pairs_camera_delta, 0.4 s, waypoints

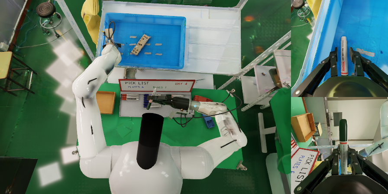R 23 7 977, -99 -16 5, 1 -33 -94, 16. L -233 -369 1128, -16 -42 89, 98 -14 11, 33. Camera 1247, 1 -33 -94

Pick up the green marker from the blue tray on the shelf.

R: rotation rx=+0.0 ry=+0.1 rz=+0.1 grip=-16 | L: position x=+0 y=-1 z=+1 rotation rx=+0.2 ry=+0.1 rz=-0.1 grip=-33
